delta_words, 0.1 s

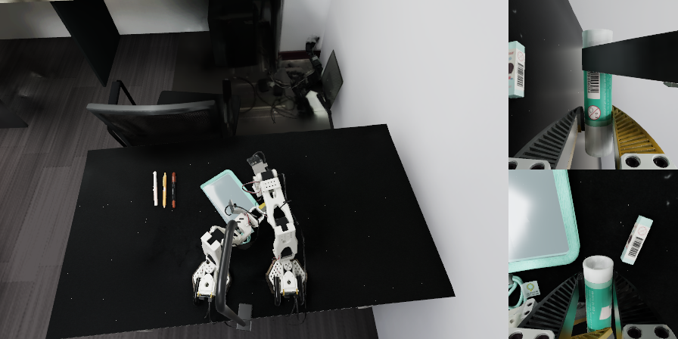R 22 867 416, -4 99 16, 87 -4 48, 17. L 33 869 376, 67 8 74, 18 -98 -6, 18. Camera 976, -2 87 49, 100 2 0

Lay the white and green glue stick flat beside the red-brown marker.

R up 1 tipaway 0 open 11 L tipaway 0 close 18
